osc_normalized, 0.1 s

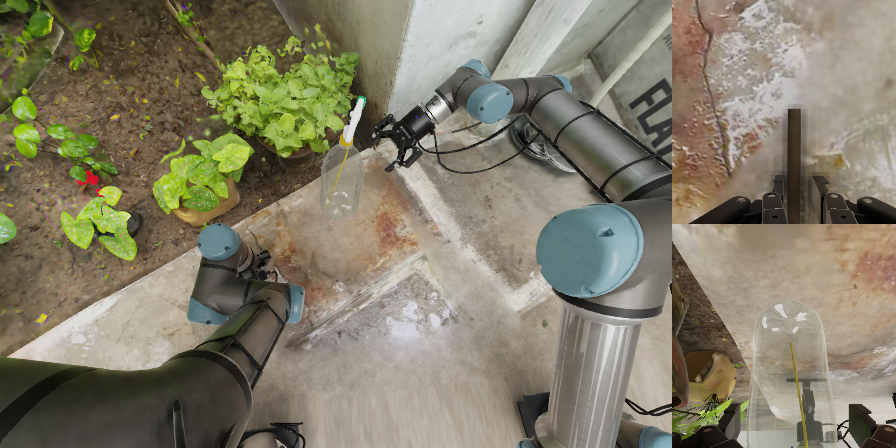R 708 11 198, -35 74 -57, -91 -42 1, 87. L 461 390 19, 0 0 -100, -42 91 0, 27. Camera 270 194 885, 35 -7 -94, -10 -99 4

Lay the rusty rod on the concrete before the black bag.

[0.000, 0.000, 0.000, 0.000, 0.000, 0.000, -0.99, 0.000, 0.000, 0.000, 0.000, 0.000, 0.000, 0.99]
